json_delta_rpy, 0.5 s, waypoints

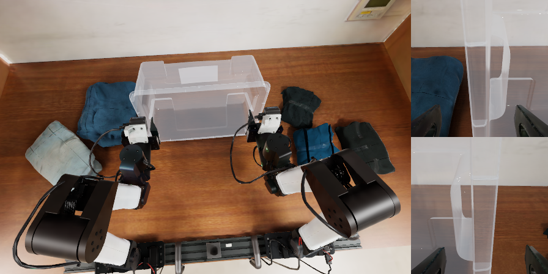R 400 -176 124, 98 0 -19, 0 -100 2, 59. L 393 203 125, 98 3 -19, 3 -100 -2, 59. Camera 72 24 792, 36 -3 -93, -7 -100 0

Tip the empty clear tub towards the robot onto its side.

{"right": {"position": {"x": -61.2, "y": 0.9, "z": 23.7}, "rotation": {"roll": 0.9, "pitch": 1.9, "yaw": 0.9}}, "left": {"position": {"x": -59.8, "y": -1.9, "z": 23.0}, "rotation": {"roll": -0.7, "pitch": 1.7, "yaw": -0.6}, "grip": 0.60}}
